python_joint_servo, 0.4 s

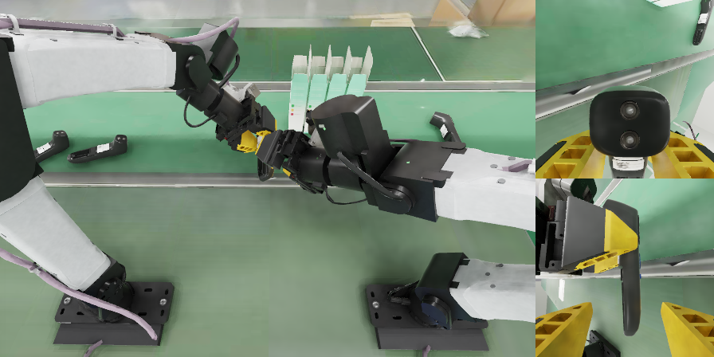R joints 50 65 34 -4 1 64, 223 -14 160, 53 63 -56, 1 -67 -74, 63. L joints -28 99 71 -40 37 -36, 293 13 136, -1 -66 -75, 2 -75 66, 35. Camera -80 -4 554, 55 2 -83, 1 -100 -1
right.servo_j([0.870, 1.128, 0.589, -0.063, 0.011, 1.115])
right.gripper.move(0.063)
left.servo_j([-0.489, 1.729, 1.243, -0.704, 0.641, -0.623])
left.gripper.move(0.035)

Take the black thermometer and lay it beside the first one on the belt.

right.servo_j([0.860, 1.320, 0.620, 0.067, -0.016, 1.088])
right.gripper.move(0.064)
left.gripper.move(0.000)
